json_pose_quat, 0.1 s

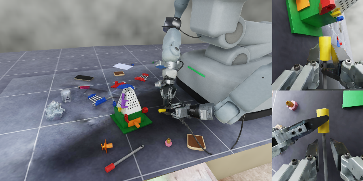R 254 94 74, 26 51 -82, 32 -85 -42, 21. L 288 108 79, 63 -71 -31, -8 -46 88, 18. Camera 642 747 584, -28 -83 -48, -95 31 0
{"right": {"position": [0.254, 0.094, 0.074], "rotation": [0.245, -0.946, -0.125, -0.170], "gripper": 0.021}, "left": {"position": [0.288, 0.108, 0.079], "rotation": [0.500, 0.797, 0.143, 0.306], "gripper": 0.018}}

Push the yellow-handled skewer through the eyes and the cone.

{"right": {"position": [0.253, 0.092, 0.079], "rotation": [0.244, -0.947, -0.125, -0.170], "gripper": 0.022}, "left": {"gripper": 0.000}}
